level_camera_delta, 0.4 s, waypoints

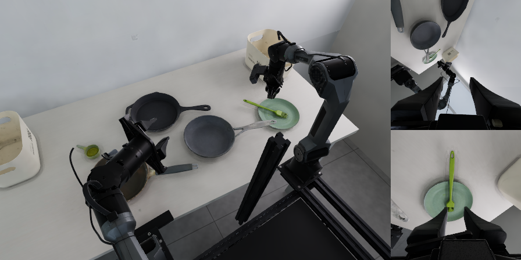R 324 752 748, 16 98 9, 36 -14 92, 34. L -96 528 385, 37 35 86, -52 -70 50, 54. Camera 873, 0 81 59, 100 0 0

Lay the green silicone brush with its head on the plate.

R503495496500500501501 L500500500500500500501
